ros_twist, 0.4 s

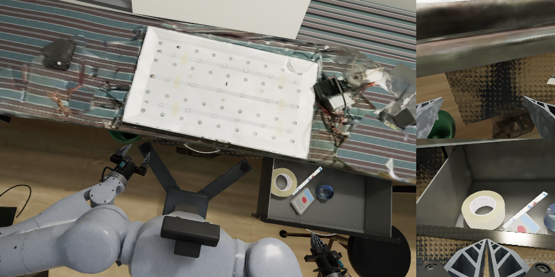R 53 -495 -4, 76 23 -61, 18 -97 -14, 0. L 249 236 -31, 80 -19 -57, -23 -97 0, 78. Camera 147 26 1015, 19 -5 -98, 18 -98 8

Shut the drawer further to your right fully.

right_twist: {linear: {x: 0.002, y: 0.023, z: -0.123}, angular: {x: -0.36, y: 0.09, z: 0.07}}
right_gripper: {position: 0.000}
left_twist: {linear: {x: 0.000, y: 0.000, z: 0.000}, angular: {x: 0.00, y: 0.00, z: 0.00}}
left_gripper: {position: 0.078}
